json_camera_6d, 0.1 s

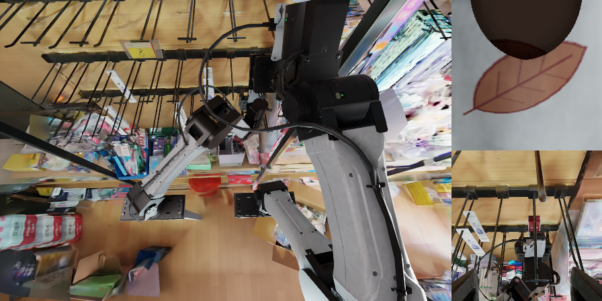R 102 -193 397, -5 -58 81, 100 -4 3, 68. L 112 -272 786, -4 -89 46, 100 -3 2, 68. Camera 1129, 0 -39 -92
{"right": {"position": [0.102, -0.193, 0.397], "rotation": [-0.022, -0.814, -0.580, 0.999, -0.044, 0.025], "gripper": 0.068}, "left": {"position": [0.112, -0.272, 0.786], "rotation": [-0.001, -0.460, -0.888, 0.999, -0.032, 0.016], "gripper": 0.068}}

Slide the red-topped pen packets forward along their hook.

{"right": {"position": [0.102, -0.193, 0.397], "rotation": [-0.022, -0.814, -0.580, 0.999, -0.043, 0.024], "gripper": 0.068}, "left": {"position": [0.113, -0.270, 0.789], "rotation": [0.016, -0.466, -0.884, 1.000, -0.016, 0.026], "gripper": 0.068}}
